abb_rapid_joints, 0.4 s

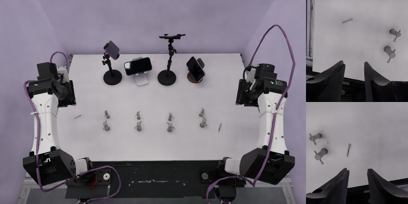R joints -15 75 80 -66 -1 -3, 267 -375 221, 48 -10 -87, -20 -98 0, 29. L joints 15 74 79 -66 2 3, 266 371 222, 49 10 -87, 21 -98 0, 30. Camera -183 13 960, 52 0 -85, 0 -100 0
T_ROB_R: MoveAbsJ [-14.8,74.6,79.7,-66.0,-1.2,-3.3], vmax, fine, tool0;
T_ROB_R: g_MoveTo 28.8;
T_ROB_L: MoveAbsJ [14.9,74.0,79.0,-65.5,1.9,2.8], vmax, fine, tool0;
T_ROB_L: g_MoveTo 30.4;

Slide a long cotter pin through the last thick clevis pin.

Stop;
